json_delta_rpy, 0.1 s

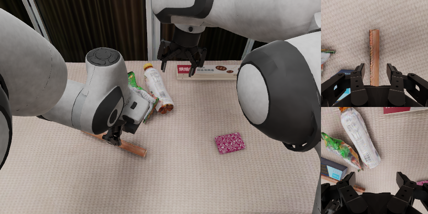R 605 -47 171, -20 17 -96, -9 -98 -15, 76. L 423 121 83, 0 0 -100, -92 40 0, 42. Camera 7 0 821, 58 0 -82, 1 -100 0

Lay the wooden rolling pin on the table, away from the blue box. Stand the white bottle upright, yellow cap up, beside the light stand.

{"right": {"position": {"x": 18.0, "y": 13.3, "z": -12.5}, "rotation": {"roll": 1.3, "pitch": -0.1, "yaw": 5.7}, "grip": 0.89}}
